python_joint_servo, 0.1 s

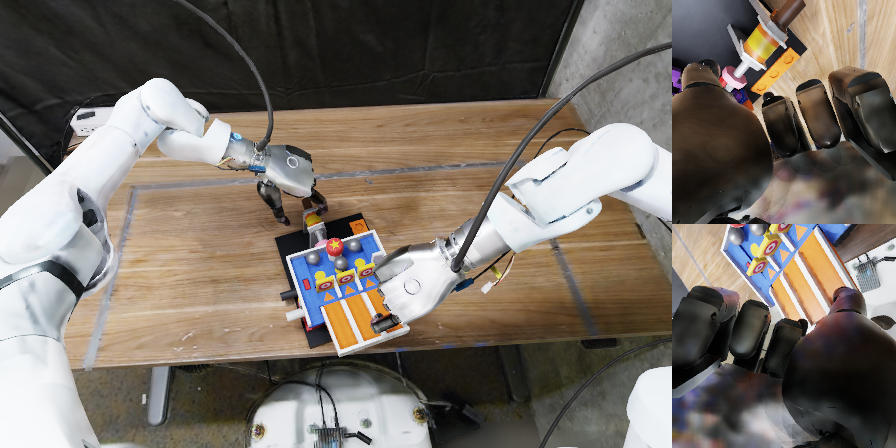R joints 1 -78 -48 -137 -37 65 12, 282 -82 251, 26 6 -96, 24 -97 0, 43, tips -21 -139 240, -20 -192 241, 3 -143 142, 23 -147 143, 40 -148 124. L joints -20 30 80 -51 68 -72 29, 544 59 153, 1 -5 -100, 23 -97 5, 56, tips -49 135 234, -49 201 234, -19 151 138, 1 153 133, 18 163 120. Camera 34 36 875, 55 -5 -83, -10 -100 0
right.servo_j([0.014, -1.362, -0.833, -2.395, -0.638, 1.128, 0.212])
right.gripper.move(0.043)
right.move_thumb(-0.021, -0.139, 0.240)
right.move_index(-0.020, -0.192, 0.241)
right.move_middle(0.003, -0.143, 0.142)
right.move_ring(0.023, -0.147, 0.143)
right.move_little(0.040, -0.148, 0.124)
left.servo_j([-0.345, 0.525, 1.399, -0.885, 1.194, -1.253, 0.506])
left.gripper.move(0.056)
left.move_thumb(-0.049, 0.135, 0.234)
left.move_index(-0.049, 0.201, 0.234)
left.move_middle(-0.019, 0.151, 0.138)
left.move_ring(0.001, 0.153, 0.133)
left.move_little(0.018, 0.163, 0.120)

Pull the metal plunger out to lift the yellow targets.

right.gripper.move(0.045)
left.servo_j([-0.409, 0.588, 1.441, -0.916, 1.176, -1.281, 0.547])
left.gripper.move(0.058)
